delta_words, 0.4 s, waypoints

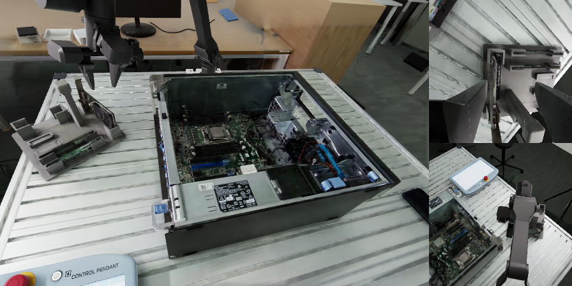R -233 311 444, -12 96 -25, -62 -27 -74, 49. Camera 483, 9 74 67, 99 -13 0

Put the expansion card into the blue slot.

R left 24 down 50 away 8 tipaway 5 cw 1 tipright 4 open 1
